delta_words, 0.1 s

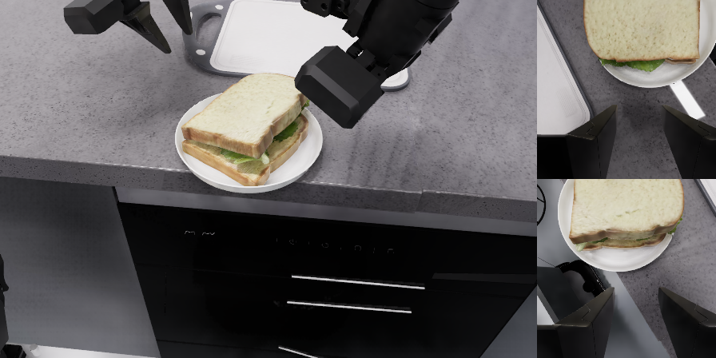R 88 298 405, -27 93 25, 60 -4 80, 35. L -103 308 531, 40 91 -7, -57 19 -80, 35. Camera 420, 2 72 69, 100 -3 0

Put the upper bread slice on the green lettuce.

done
